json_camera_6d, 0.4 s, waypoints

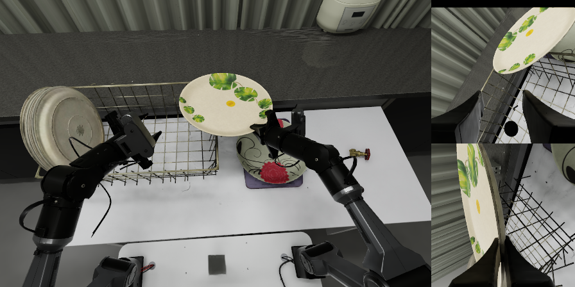R 117 -47 672, -53 -34 77, 19 84 50, 3. L -162 -42 556, 40 -52 76, 48 82 30, 48. Camera 865, 0 -47 -88
{"right": {"position": [0.117, -0.047, 0.672], "rotation": [0.824, -0.416, 0.384, 0.190, 0.842, 0.505], "gripper": 0.003}, "left": {"position": [-0.162, -0.042, 0.556], "rotation": [0.777, -0.245, -0.580, 0.485, 0.821, 0.302], "gripper": 0.048}}

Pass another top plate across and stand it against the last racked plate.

{"right": {"position": [0.049, -0.096, 0.646], "rotation": [0.697, -0.564, 0.443, 0.247, 0.768, 0.590], "gripper": 0.000}, "left": {"position": [-0.131, -0.039, 0.564], "rotation": [0.861, -0.059, -0.505, 0.319, 0.836, 0.446], "gripper": 0.051}}
